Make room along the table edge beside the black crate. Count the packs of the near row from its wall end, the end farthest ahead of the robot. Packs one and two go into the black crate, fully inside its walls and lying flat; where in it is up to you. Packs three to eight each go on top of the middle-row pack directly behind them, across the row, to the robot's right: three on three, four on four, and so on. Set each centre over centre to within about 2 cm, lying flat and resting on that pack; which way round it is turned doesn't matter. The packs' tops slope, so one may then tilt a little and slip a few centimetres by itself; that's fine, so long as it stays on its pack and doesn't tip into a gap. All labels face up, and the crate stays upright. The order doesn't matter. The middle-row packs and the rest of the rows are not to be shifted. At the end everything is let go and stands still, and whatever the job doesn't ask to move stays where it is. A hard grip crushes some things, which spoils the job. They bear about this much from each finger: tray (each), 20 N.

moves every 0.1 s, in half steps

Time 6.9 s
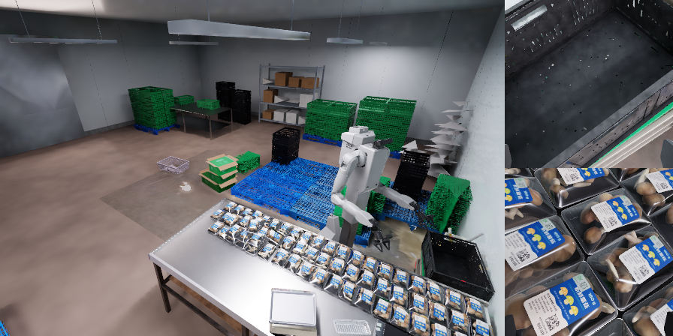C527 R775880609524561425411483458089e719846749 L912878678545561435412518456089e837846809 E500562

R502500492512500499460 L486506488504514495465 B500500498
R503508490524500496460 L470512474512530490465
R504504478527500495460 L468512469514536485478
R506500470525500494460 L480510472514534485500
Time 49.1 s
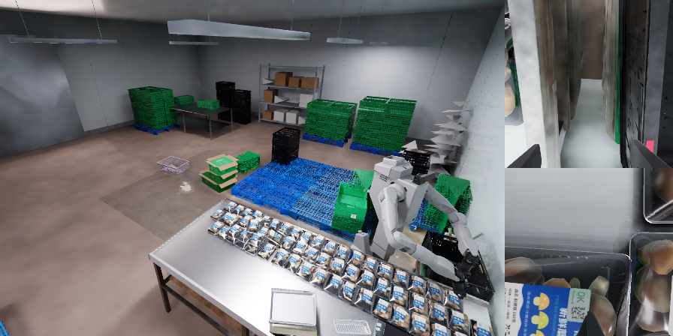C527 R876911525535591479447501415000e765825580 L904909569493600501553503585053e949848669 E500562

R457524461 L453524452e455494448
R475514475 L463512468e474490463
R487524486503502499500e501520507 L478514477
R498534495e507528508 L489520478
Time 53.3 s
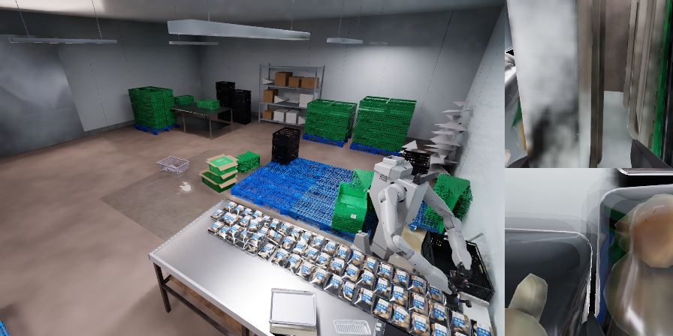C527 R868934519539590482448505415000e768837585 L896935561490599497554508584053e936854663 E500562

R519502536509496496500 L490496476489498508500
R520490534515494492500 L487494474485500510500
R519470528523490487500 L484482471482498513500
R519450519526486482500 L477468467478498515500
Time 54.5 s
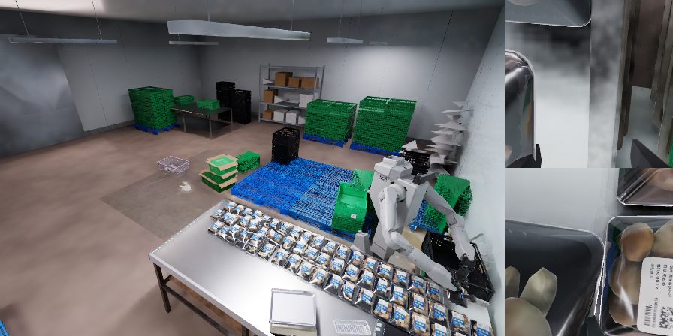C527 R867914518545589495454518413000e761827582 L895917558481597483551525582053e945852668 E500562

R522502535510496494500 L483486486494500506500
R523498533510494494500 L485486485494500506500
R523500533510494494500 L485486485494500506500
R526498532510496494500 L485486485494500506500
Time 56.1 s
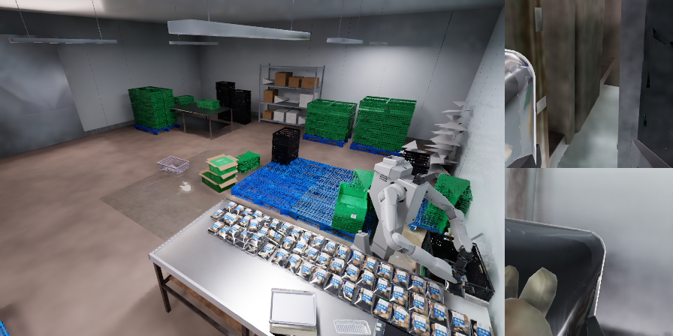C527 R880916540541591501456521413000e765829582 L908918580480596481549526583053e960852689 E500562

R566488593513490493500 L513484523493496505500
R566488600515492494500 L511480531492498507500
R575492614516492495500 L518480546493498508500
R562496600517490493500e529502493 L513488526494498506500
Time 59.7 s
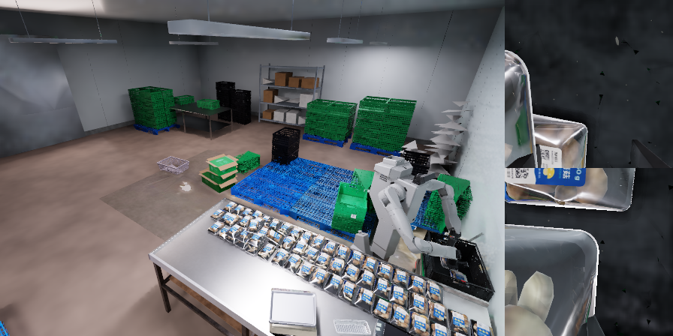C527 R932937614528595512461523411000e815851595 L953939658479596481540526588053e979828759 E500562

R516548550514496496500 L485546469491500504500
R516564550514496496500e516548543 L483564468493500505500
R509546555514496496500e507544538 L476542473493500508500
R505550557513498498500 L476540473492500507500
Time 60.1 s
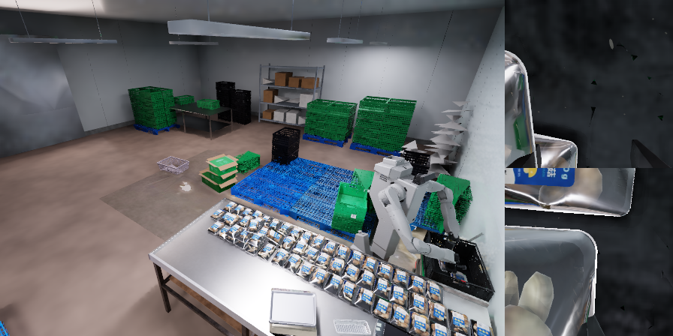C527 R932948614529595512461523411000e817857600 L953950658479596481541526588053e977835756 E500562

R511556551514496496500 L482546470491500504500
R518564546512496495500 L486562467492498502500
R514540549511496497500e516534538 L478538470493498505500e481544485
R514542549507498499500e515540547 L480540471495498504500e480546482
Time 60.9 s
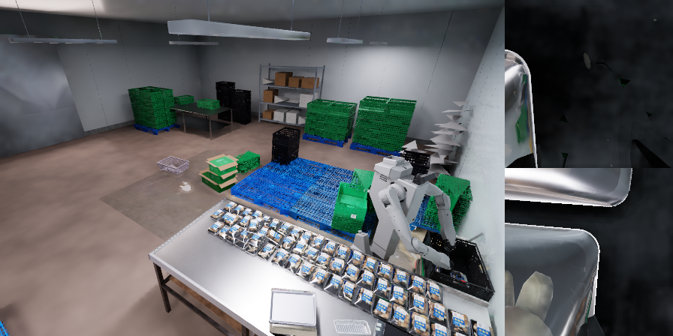C527 R932971614526596507460517410000e823865612 L954972659482597485541522588053e970848749 E500562

R522534544503500499500e522532551 L484532466
R515528552506500501500 L482520470498500504500
R498514524504500502500 L494502490502502501500
R490500493500500500500 L504492509506500497500
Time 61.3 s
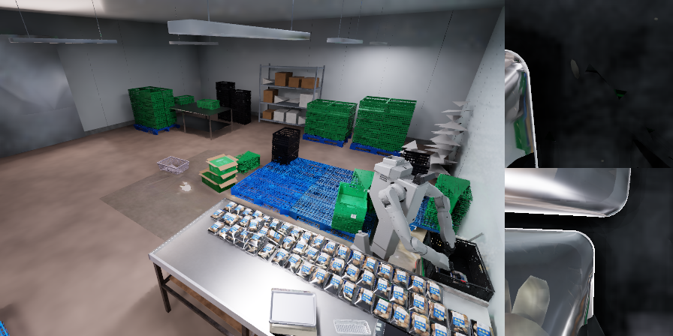C527 R932975614524597503458513410000e825869617 L954976659482598488543518589053e969851747 E500562

R477500471497500501500 L513492526509500496500
R476498460495502504500e480504491 L520486531513500493500
R480496462493502505500e482506495 L526484532519500490500
R484470475495502504500 L522458519513500493500
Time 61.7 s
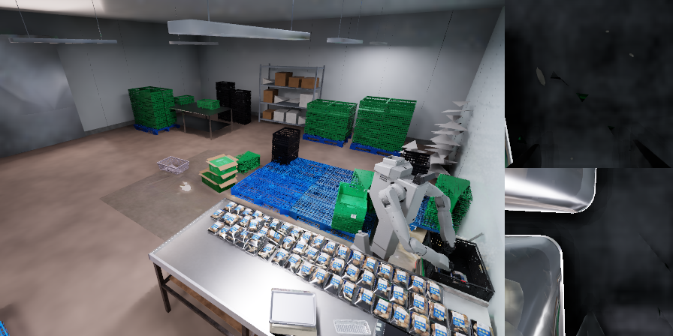C527 R930973610522597500458510410000e822869616 L955974665486599499545507589053e970848748 E500562

R489448494 L513436498
R500414500 L509410496
R501398494 L519396499
R501386494 L519382499
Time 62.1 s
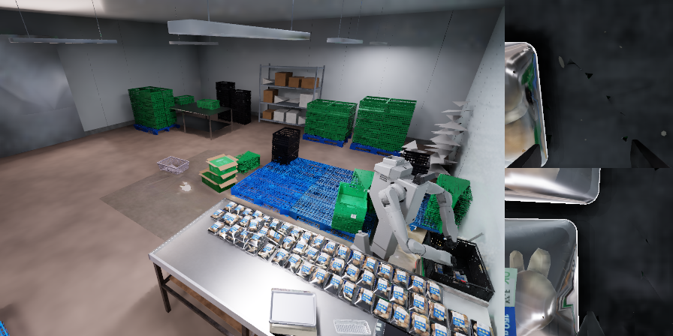C527 R929957611521598501458510410000e816866610 L954957664485599500545507589053e975840752 E500562

R498384492e472460444 L519378499
R497384496e478452440 L514376499e520438538
R504376489 L514376499e517440536
R506370485 L511378501
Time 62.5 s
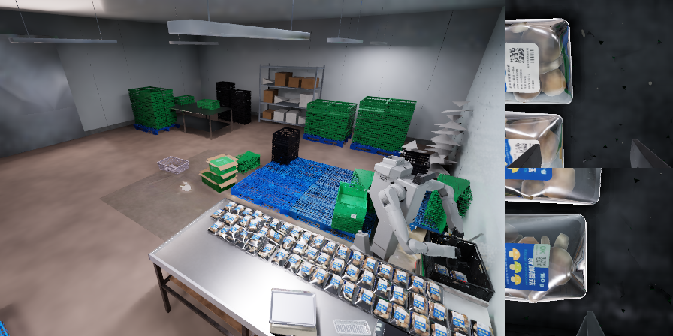C527 R930933610521598500457510410000e812859601 L956931662486599498545508589053e979828758 E500562

R501378494 L505388512
R498398499e496438445 L510396503
R499410497e502428442 L513402493
R499444493e501448460 L513444498
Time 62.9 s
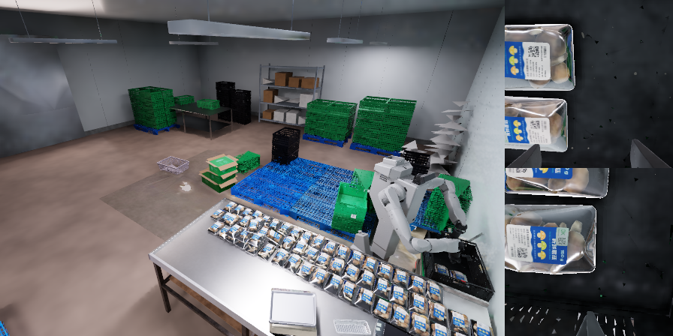C527 R928918612520598503458511410000e812851594 L956914663486599499545507589053e981818762 E500562

R507464483 L506480501
R501494489 L503500504
R491514504 L501504503
R493514505
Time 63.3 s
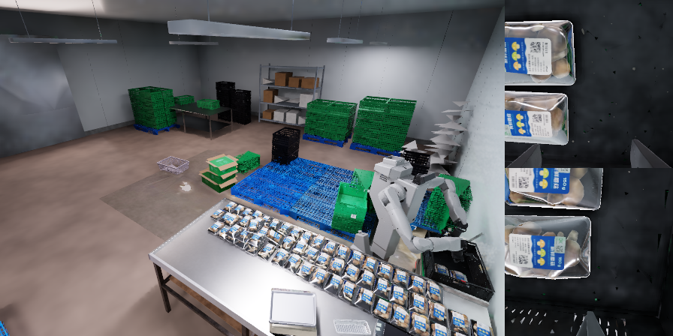C527 R930911609522598500458510410000e812847591 L957911663487599498545508589053e981816763 E500562

R497504501
hold
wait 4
R480502482499500497500 L481500481
R461502467497502496500 L461500463
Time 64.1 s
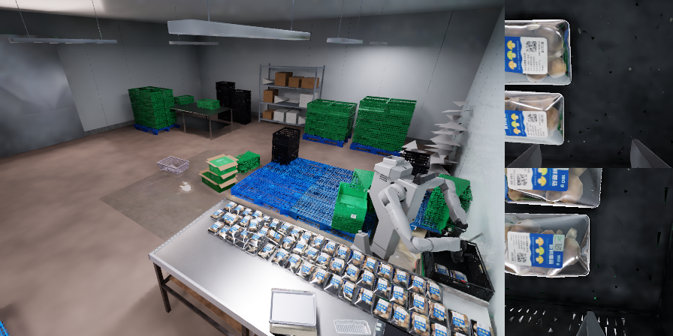C527 R928911608523597500459510410000e810846590 L957912663488599500544505590053e981818762 E500562

R444502452495502497500e443462462 L442498443499504502500
R438504446495504497500e443450458 L437498436499506502500
R445498450 L442496439
R456482442494504494500 L443496442
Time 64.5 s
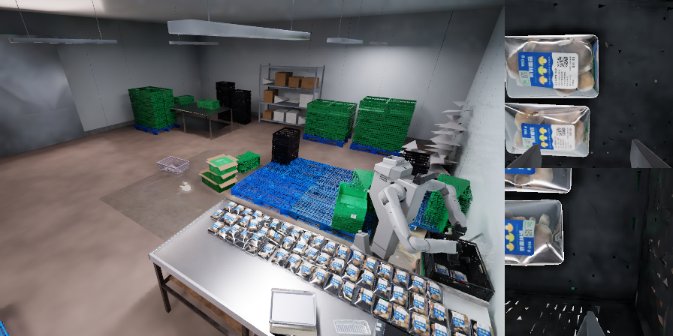C527 R917912599524597498457509410000e798840585 L946912653487599501545505589053e980828753 E500562

R451492448493502496500e450460475 L445496443499504502500
R443500458496502498500e447460476 L442496439
R463500468 L460496456
R469490460497504496500 L462498457
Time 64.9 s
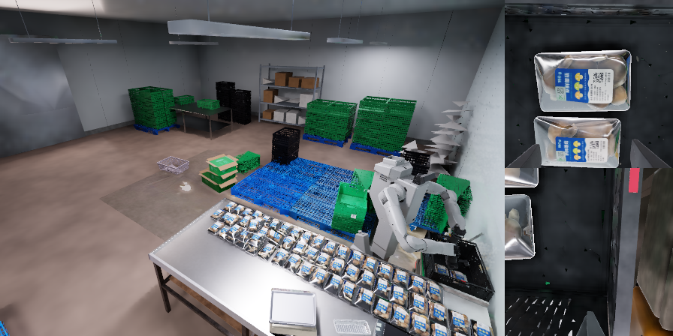C527 R907912591525597495455507411000e789834581 L935911644485599501547506588053e978837743 E500562

R457498461496502495500 L460498453498502499500
R448498458 L450496441
R460502465 L457496454e483540456
R460502460496504500500 L459496457499504502500e483538456
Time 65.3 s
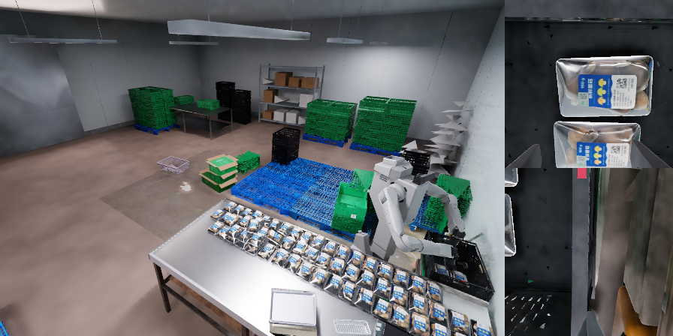C527 R900912585527596493454507412000e781832581 L928911636485599501547506588053e976842735 E500562

R455500462495502497500 L455498453
R446500461496502495500 L447500442500502500500
R461502472 L456496456
R457502463 L459494455497504501500
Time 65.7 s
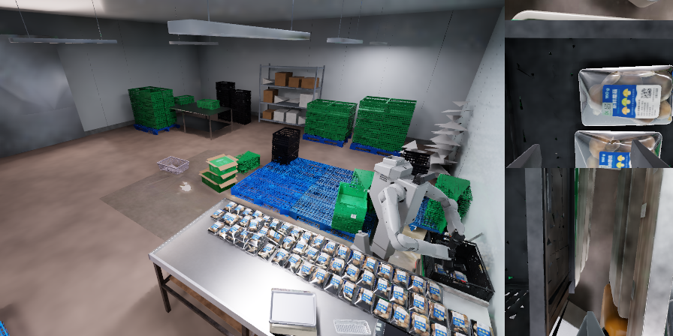C527 R891911578529595490452505412000e771830581 L919910628484599503548505587053e972849724 E500562

R456500460496502498500 L458496452
R449498456 L450496441498502499500
R462500470 L456494456e491504445
R457502465496504500500e459504512 L458496459499504502500e494500444
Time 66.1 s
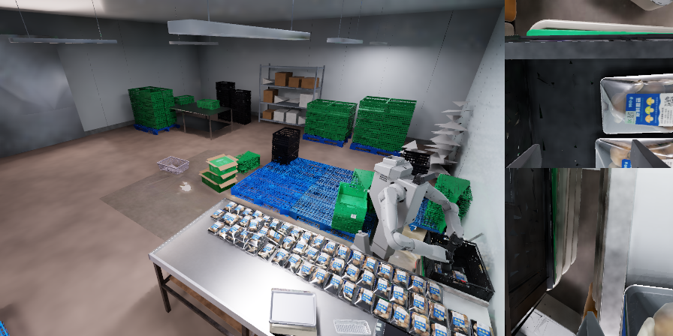C527 R883910570530595488451504413000e763828582 L910911621484599504550504587053e968853714 E500562

R455500462495502497500e453504515 L462492448
R448500458497502496500 L456490433498502499500
R455512478 L457492454
R454510471497502501500 L456494460e487498448
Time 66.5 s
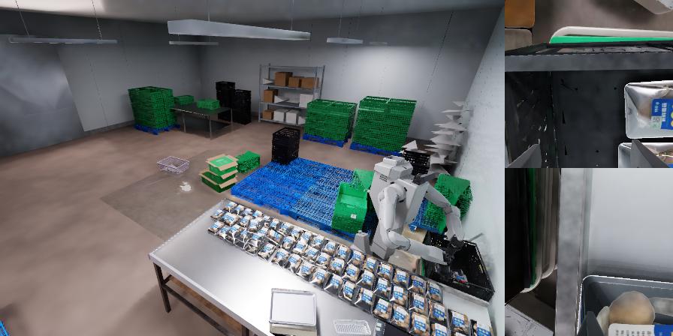C527 R877909564532594485450503413000e756826583 L904910612484599504550505586053e965854705 E500562

R454504464496502498500 L456498456e485494440
R446502457496502498500 L454492439498502499500
R462502470 L464486449
R457502465496504500500 L456490456
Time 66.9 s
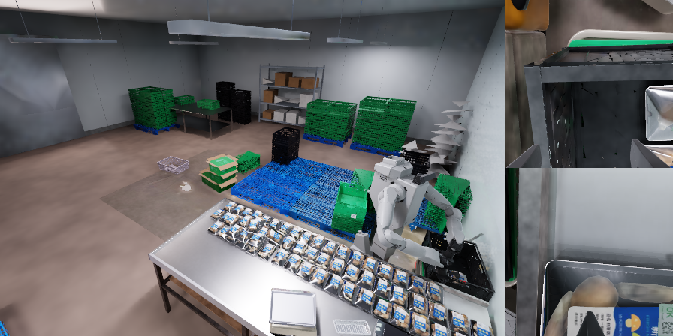C527 R867910557532593483449502414000e749824586 L895909604484599504552505586053e960854693 E500562

R455502462 L451494453499502502500e477492437
R445502454497502496500e457498520 L448498445e473488428
R463502468e469504515 L463490455
R454502464496506500500 L460484451496504503500
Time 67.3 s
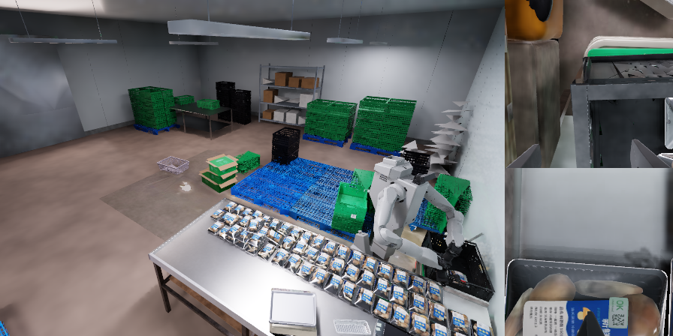C527 R860907548535592480448501415000e743822588 L887910597484599506552504585053e956853683 E500562

R448512470497504501500 L452494451
R444508461496502498500 L447498442e463488430
R463504471 L457494461e479480446
R459512466 L459496457497504501500
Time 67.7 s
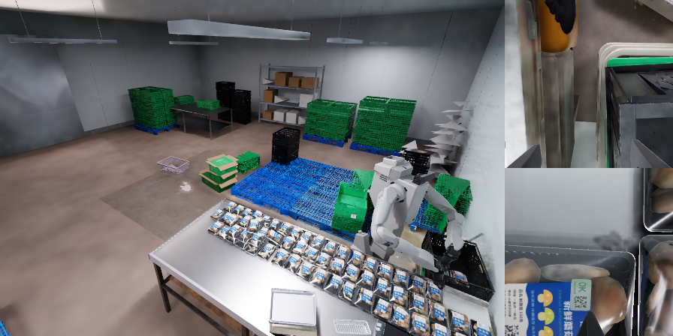C527 R853909544535591479447501415000e738821590 L879911590483598507553503585053e951852675 E500562

R457522465499502497500 L458506448
R453526461 L457520445
R469516474e486510513 L459510466
R483528486500500500500e495520509 L474520481e481496476
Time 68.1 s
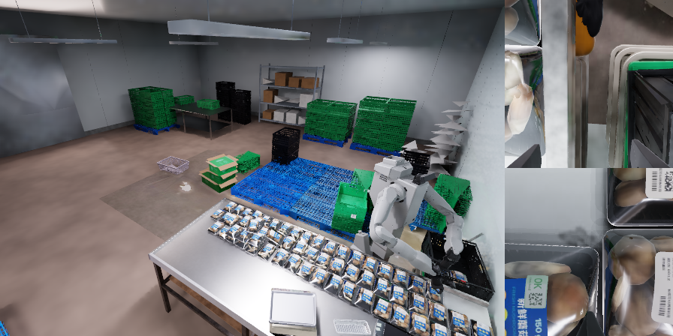C527 R846911536537590477446500416000e735821592 L871913582483598507553504585053e943852667 E500562

R491546500 L489534487e488496484
R490554506504498500500 L500536487
R497542505 L499528486
R504524502 L495518488
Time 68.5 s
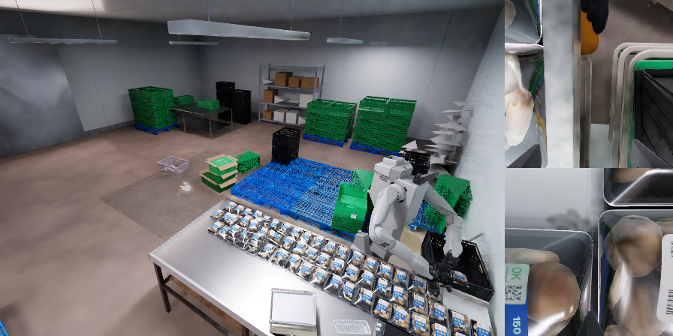C527 R842920537537591479446502416000e735823593 L872919580484598507553503585053e942852665 E500562

R502520501501498498500 L490514493
R504518502 L494516494
R503518499 L496518495
R502520501 L497520496
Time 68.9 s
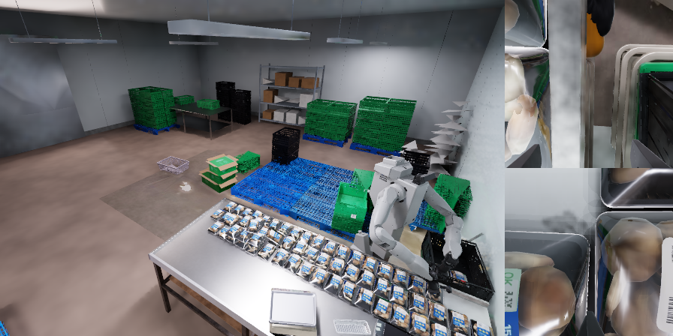C527 R843921536538590479447502415000e736825592 L871921579483598506553504585053e940852664 E500562

R504520502503498499500e504520505 L496518495
R504520502e504520505 L496516495
R499520506 L496510495
R497516510 L497504496
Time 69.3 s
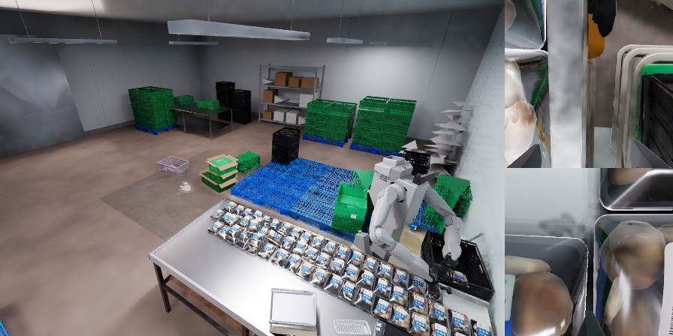C527 R843923535539590480447503415000e737826593 L871923579483598507553503585053e939853664 E500562

R502506505 L497502496
R503504504
R504504502
R504502502
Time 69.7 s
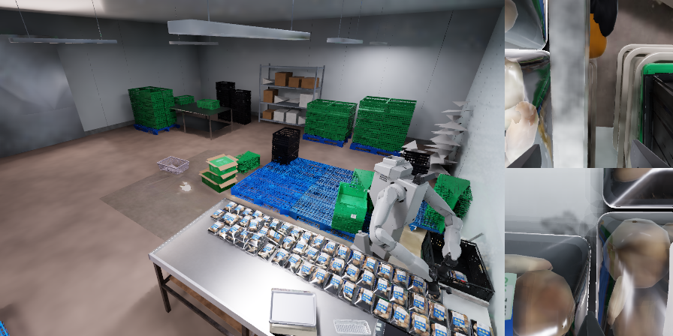C527 R843924535539590480447504415000e737827593 L870923578483598506553504585053e939853664 E500562

hold
hold
hold
R495520504 L504512497502502501500
R493536510503498499500 L506522494
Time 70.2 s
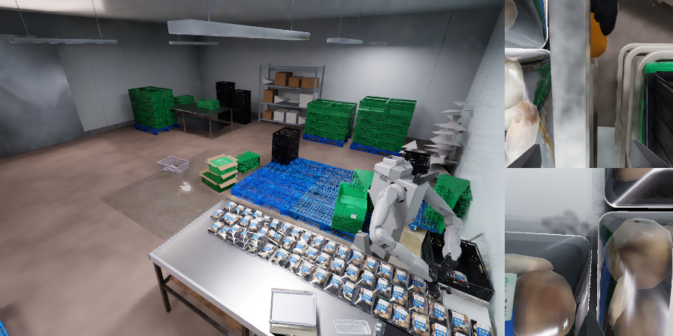C527 R843925536539590480448504415000e737827593 L871924578483598506554504584053e938853664 E500562

R493548508 L501528494
R497550505503500499500 L496530498
R499536497 L489522494
R500526496501498498500 L488512489
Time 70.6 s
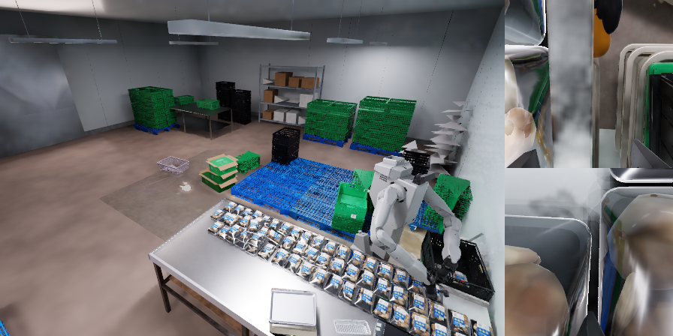C527 R842933536539590482448505415000e739830593 L871929577483598507554503584053e936855664 E500562

R498518495e503518506 L501512503
R498514495e501518507 L511516522
R496516503 L514530521
R496516507 L511542517
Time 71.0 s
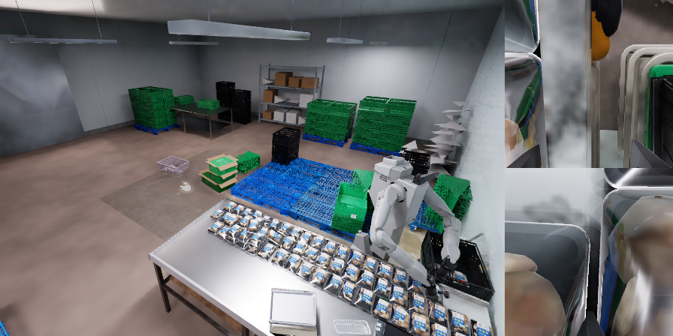C527 R843934535540590482449506414000e740832594 L870931578482598506555505584053e936855664 E500562

R497514505 L505534507
R497512505 L504524502498498499500
R503510511 L498510495495498502500
R508510515503500499500 L496506491491498504500
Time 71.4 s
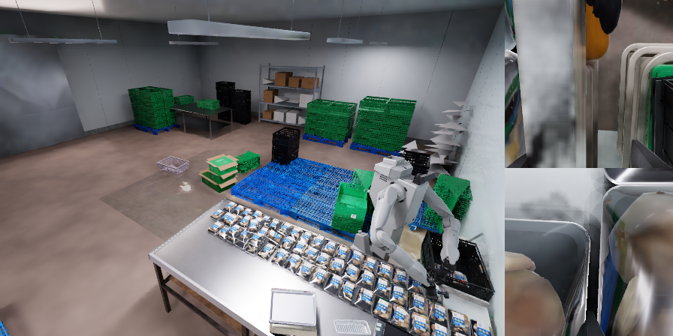C527 R842934535540590482449506414000e740832594 L871935578482598505554505584053e936857665 E500562

R515508526505500498500 L492500482490498506500
R525506538506498497500 L487498477492496507500
R526496537509496496500 L490494476489496508500
R526484532514492492500 L488492475485496510500
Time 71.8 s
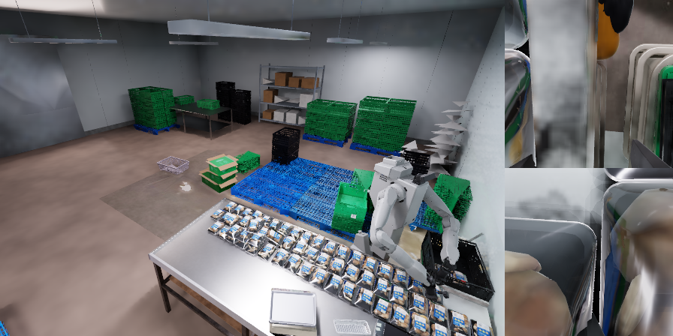C527 R842934535539590481448504415000e740832594 L871935577479598501553510584053e936858667 E500562

R522464526521488486500 L485480469480496512500
R521448520526486482500 L482468463477496513500
R516436516523488483500 L473444465479496514500
R512432511519490485500 L471418466479496514500
